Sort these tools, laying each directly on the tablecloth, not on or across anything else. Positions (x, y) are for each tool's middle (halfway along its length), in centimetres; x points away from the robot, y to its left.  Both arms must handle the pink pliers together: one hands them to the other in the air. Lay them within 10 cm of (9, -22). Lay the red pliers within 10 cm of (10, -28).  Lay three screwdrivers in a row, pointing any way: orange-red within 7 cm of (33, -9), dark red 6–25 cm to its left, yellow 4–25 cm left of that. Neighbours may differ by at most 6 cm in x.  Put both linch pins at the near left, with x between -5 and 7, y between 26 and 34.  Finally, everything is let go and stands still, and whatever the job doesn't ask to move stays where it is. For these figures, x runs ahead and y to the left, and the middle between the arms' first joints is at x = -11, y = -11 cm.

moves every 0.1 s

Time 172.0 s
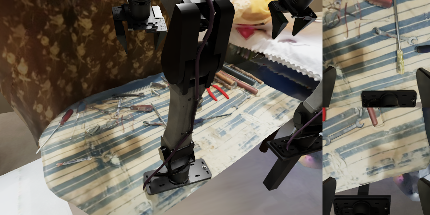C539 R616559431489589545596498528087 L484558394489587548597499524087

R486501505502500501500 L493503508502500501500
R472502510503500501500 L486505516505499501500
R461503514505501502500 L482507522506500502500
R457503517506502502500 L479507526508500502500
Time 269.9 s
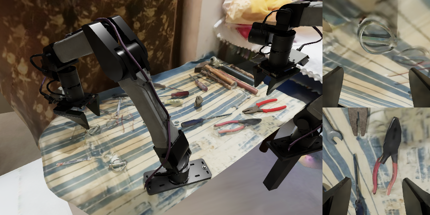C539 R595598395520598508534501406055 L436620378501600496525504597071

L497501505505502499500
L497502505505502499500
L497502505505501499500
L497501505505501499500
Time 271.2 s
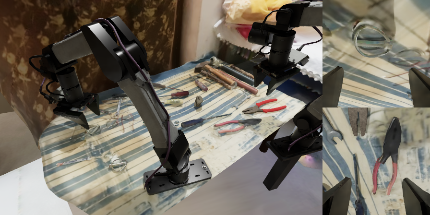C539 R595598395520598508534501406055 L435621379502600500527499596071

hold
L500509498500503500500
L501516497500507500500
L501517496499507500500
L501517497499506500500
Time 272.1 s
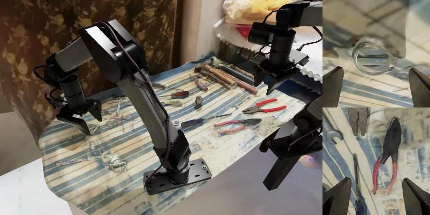C539 R595598395520598508534501406055 L435628378502600500534499594071

L500510499
L501510499
L501511499
L501509499
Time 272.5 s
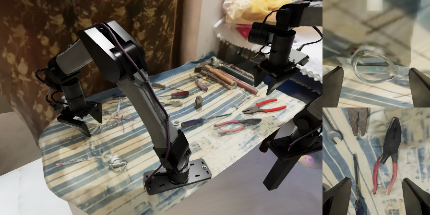C539 R595598395520598508534501406055 L435631378502600500534499594071

L501506499
L501504499
L502502499
L502502498
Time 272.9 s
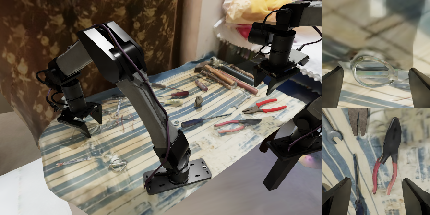C539 R595598395520598508534501406055 L435632378501600501534499594071

L503502498
L502502498
L502501498499501499460
L502501498499501499460
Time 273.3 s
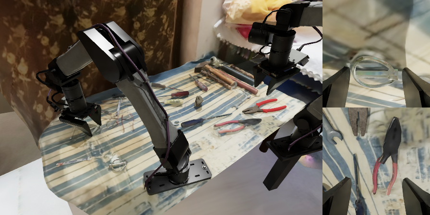C539 R595598395520598508534501406055 L435632378502600501534499594052

L501501498499501499460
L501501498499500500460
L501501498499500500460
L501501498499500500460
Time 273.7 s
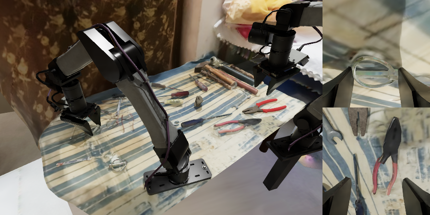C539 R595598395520598508534501406055 L435632378502600501535499594047

L501501498
L502501499
L502501499
L501501499
L502501499
L502501499
L502501499
L502501499
L502494499
L502486499
L503477498
L504467497499501499490
L508462490500502500490
L511459484501502502490
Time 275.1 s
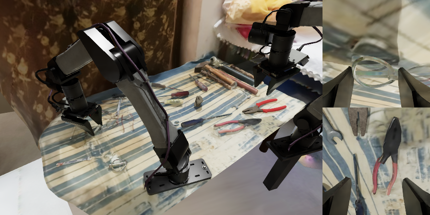C539 R595598395520598508534501406055 L438630377505600499536499593047

L516462477502503503490
L521466472502503503490
L522474472501503503490
L520480474501503503490
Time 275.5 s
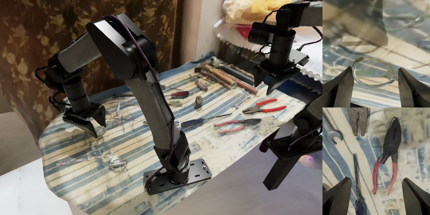C539 R595598395520598508534501406055 L445624368506600498538499592047

L517483476502503504490
L513484478502503505490
L509485481503503506490
L506486483503503507490
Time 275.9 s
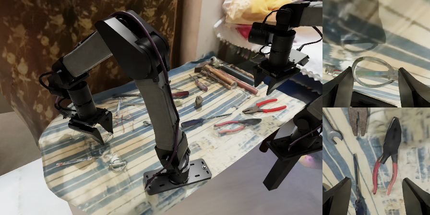C539 R595598395520598508534501406055 L453624359509600498541499591047

L505489485503502507490
L504491486503502507490
L499497492503502507490
L494502498503501508490
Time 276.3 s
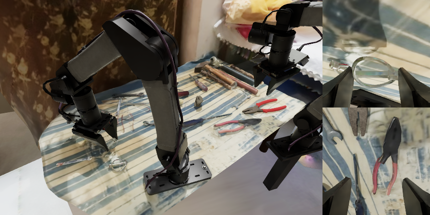C539 R595598395520598508534501406055 L457625354509600498542498591047

L490505502503501508490
L489505503503500508490
L488501504503500507490
L489501504502499506490
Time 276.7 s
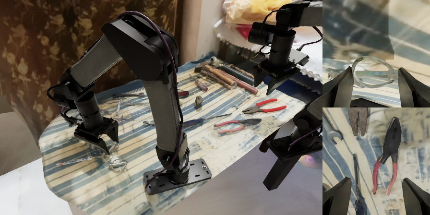C539 R595598395520598508534501406055 L457629354507600499543498590047

L490501503502499506490
L492503503502499505490
L492504502501499504490
L491504503501499504490
